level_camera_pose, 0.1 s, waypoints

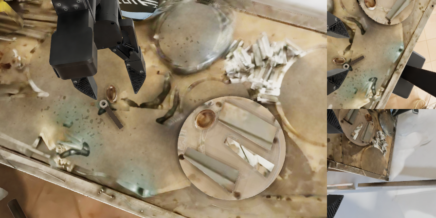R 178 545 -25, 6 60 80, 100 1 -8, 103. L -151 633 228, 4 94 -34, -99 0 -11, 59. Camera 707, -11 95 29, 99 12 0
R544636244506560580600501492103 L462658307504594466401500489059

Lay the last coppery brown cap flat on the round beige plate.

L457659310501594466400500495061
